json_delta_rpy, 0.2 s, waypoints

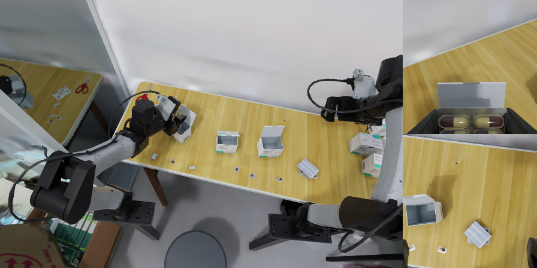R 276 -349 310, 46 2 -89, 1 -100 -2, 98. L 340 154 151, 74 -54 -41, -59 -80 0, 52. Camera -156 41 862, 51 2 -86, 9 -100 2

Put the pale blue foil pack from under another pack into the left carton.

{"left": {"position": {"x": 2.3, "y": 0.0, "z": -32.4}, "rotation": {"roll": 0.1, "pitch": 0.7, "yaw": -0.1}, "grip": 0.50}}
